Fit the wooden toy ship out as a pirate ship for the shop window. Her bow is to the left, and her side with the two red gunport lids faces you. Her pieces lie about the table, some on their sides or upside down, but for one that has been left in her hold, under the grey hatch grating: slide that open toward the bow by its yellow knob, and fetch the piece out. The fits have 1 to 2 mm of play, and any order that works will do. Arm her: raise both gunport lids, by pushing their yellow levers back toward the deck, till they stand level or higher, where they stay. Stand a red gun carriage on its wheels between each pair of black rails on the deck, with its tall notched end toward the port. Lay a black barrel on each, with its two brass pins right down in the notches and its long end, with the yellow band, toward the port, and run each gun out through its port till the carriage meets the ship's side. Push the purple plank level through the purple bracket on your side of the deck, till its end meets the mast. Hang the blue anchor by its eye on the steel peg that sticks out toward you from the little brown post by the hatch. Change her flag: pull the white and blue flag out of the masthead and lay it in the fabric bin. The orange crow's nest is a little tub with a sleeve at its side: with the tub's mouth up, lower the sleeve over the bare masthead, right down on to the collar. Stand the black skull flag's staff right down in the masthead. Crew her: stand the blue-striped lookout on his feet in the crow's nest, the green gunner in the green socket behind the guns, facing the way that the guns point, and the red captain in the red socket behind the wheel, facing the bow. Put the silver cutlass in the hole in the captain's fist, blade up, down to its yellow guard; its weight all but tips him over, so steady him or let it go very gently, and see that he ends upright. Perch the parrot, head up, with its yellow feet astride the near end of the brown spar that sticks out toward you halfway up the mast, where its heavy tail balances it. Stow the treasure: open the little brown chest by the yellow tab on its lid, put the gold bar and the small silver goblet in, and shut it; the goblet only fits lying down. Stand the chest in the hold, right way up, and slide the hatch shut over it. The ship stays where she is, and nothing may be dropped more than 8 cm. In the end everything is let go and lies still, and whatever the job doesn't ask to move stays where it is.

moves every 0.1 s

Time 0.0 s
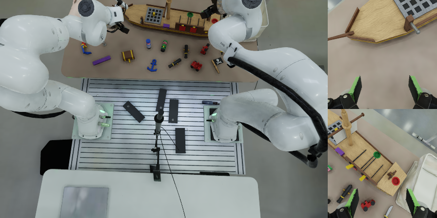C575 R561678426488575565584474547087e603623274 L445724437521586547579514440087e393614316

R495499502501494495460
R490499505502488490460
R482498509503479482460
R478497513504473477462
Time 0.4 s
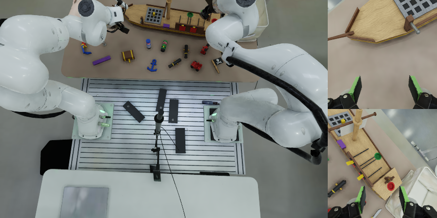C575 R557678428488576564569460560065e604622277 L445724437521586547579514440087e393614316

R476495514504471475472
R477495514505470475481
R477496513504471475491
R476496513504471475500
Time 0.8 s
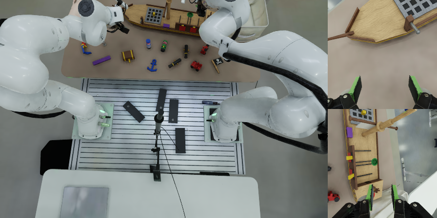C575 R546676433488576564518438577036e604618286 L445724437521586547579514440087e393614316

R476496514504470474500
R476496513504470475500
R477496513504470475500
R476495513504470475500
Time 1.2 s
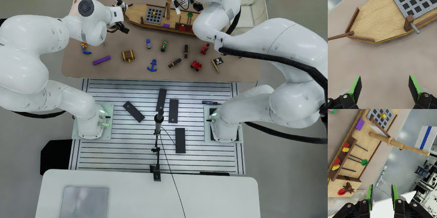C575 R534674438488577563452440564036e603616297 L445724437521586547579514440087e393614316

R476496514504470474500
R476496513504471474500
R477496513504471475500
R477495513504470475500
